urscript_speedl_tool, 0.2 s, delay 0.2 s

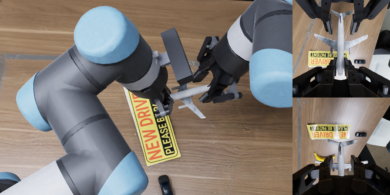R 116 670 303, -34 94 -9, 26 0 -96, 38. L 38 672 283, 33 94 9, 27 0 -96, 15. Camera 1025, 0 92 38, 100 0 0

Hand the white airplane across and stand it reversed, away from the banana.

speedl(in_tool([0.000, 0.000, 0.000, 0.00, 0.00, 0.00]), a=5) # right
rq_move(140) # right
speedl(in_tool([0.000, 0.000, 0.000, 0.00, 0.00, 0.00]), a=5) # left
rq_move(255) # left
